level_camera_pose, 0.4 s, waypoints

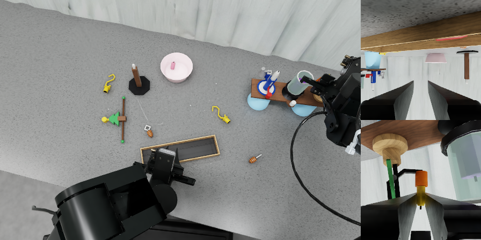R 431 573 350, 29 50 82, -90 -14 41, 11. L -14 655 157, 26 35 90, -96 1 28, 24. Camera 743, 2 93 36, 100 -2 0
R608643338529550582410486541011 L496664289526535590404501528024

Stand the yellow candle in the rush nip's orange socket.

R608643338530549582410486541026 L496664289526535590404501528023
